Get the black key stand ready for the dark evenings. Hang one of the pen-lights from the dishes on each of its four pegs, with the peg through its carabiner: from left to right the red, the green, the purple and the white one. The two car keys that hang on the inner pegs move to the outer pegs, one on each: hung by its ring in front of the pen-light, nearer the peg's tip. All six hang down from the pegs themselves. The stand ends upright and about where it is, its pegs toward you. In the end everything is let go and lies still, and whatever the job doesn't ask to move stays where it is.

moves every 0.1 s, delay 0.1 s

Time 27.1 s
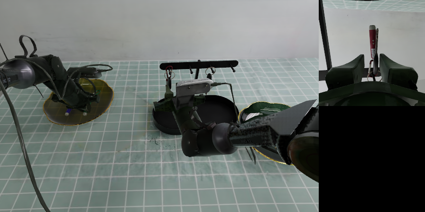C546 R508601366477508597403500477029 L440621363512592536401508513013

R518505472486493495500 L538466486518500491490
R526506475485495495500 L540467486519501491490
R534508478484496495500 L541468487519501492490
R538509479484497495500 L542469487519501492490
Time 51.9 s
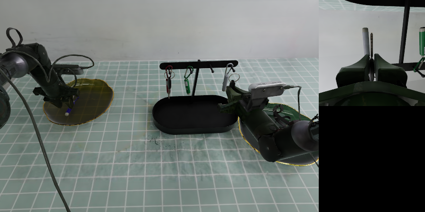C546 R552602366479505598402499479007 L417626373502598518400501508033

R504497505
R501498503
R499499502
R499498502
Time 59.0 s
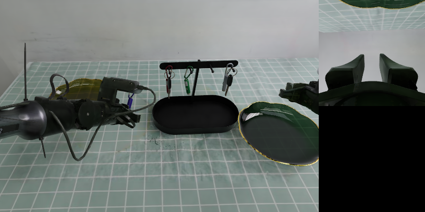C546 R600599364509536593401498510025 L476611349531567567407505537013

R511505503496502500500 L532478497512505495490
R503506501 L537480498512505494490
R501505501 L544481497513505494490
R501504501 L532483498510504495490
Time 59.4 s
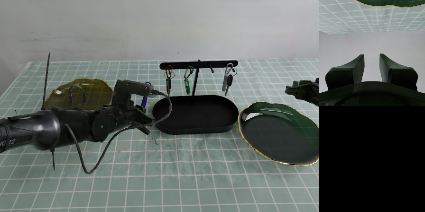C546 R604599365511539591401499513025 L490608347539556573410505544013

R501504501 L532484499510503495490
R501503501 L537483501511503494490
R500502501 L545482501513504493490
L534480502511503494490
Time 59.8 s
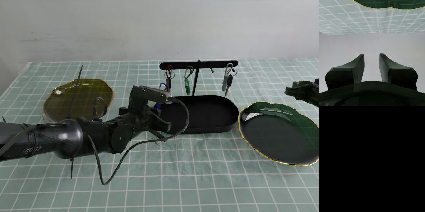C546 R604600365511540591401499513025 L500609346543549576412504548013

L535478504512502493490
L539477506513502492490
L546477507514502491490
L535477505511502492490
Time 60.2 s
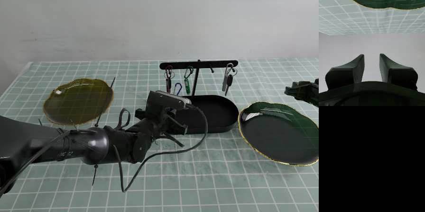C546 R604600365511540591401499513025 L512609347547538580413503550013

L535478507512501491490
L539478510514499490490
L544477511516499489490
L545477513517498487490
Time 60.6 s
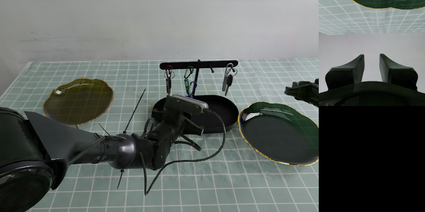C546 R604600365511540591401499513025 L523609350549526584413503550013

L541477514517497487490
L534477513515497487490
L527477514514496488490
L521477514513496489490
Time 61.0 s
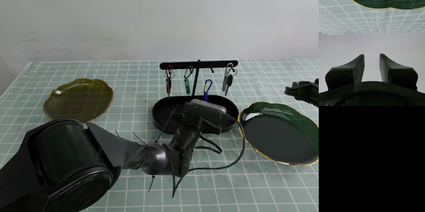C546 R604600365511540591401499513025 L534610354547508588412504547013

L517476513512496489490
L513477509509497491490
L509477508506499493490
L507477508505500495490
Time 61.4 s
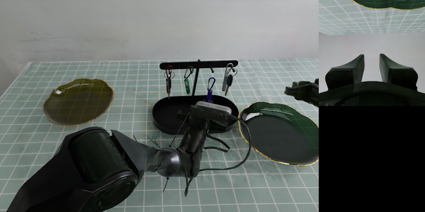C546 R604600365511540591401499513025 L537611358543498590410505543013

L506477508504501495490
L505478509504501496490
L504478510503501496490
L505478510503501496490
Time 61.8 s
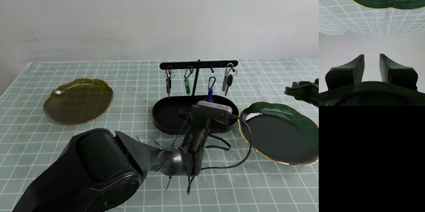C546 R604600365511540591401499513025 L538611359542497591409506542013

L506478507503502497490
L507479504503502497490
L507479502502503497490
L507479501502503497490
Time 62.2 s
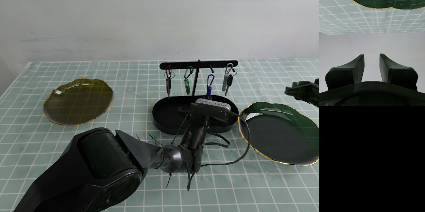C546 R604600365511540591401499513025 L537611361541496591409506541013

L506479501502503497490
L506479501502502497490
L505481501502502497490
L504483500501501498490
